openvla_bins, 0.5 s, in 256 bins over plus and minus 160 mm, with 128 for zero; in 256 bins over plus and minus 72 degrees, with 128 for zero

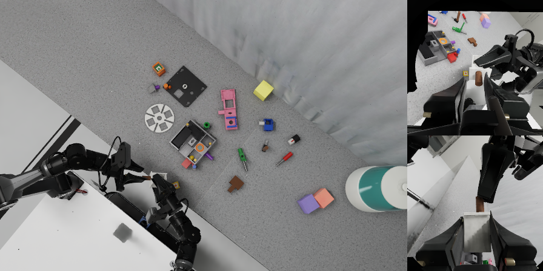R -165 154 1322, -57 -76 30, 30 -54 -79, 37. L -215 131 1297, 78 26 56, 11 83 -54, 31. Camera 1503, 1 -16 -99

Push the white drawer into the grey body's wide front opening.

128 128 129 128 128 128 0 128 128 128 128 128 128 83
